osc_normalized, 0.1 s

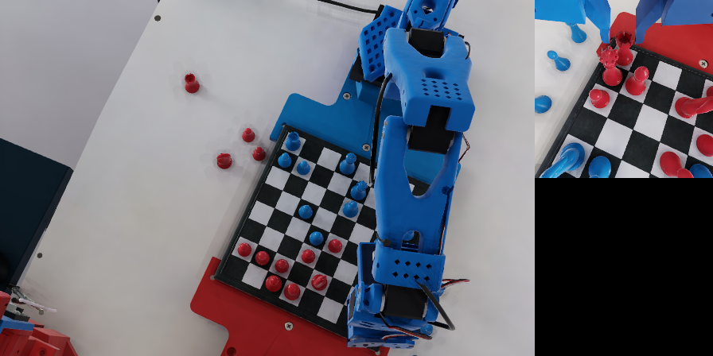R 263 80 50, 8 3 -100, 35 -94 1, 15. Camera 335 -12 725, -24 -10 -97, -40 92 0

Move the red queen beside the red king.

[-0.014, -0.001, 0.053, -0.003, -0.001, 0.036, 0.66]
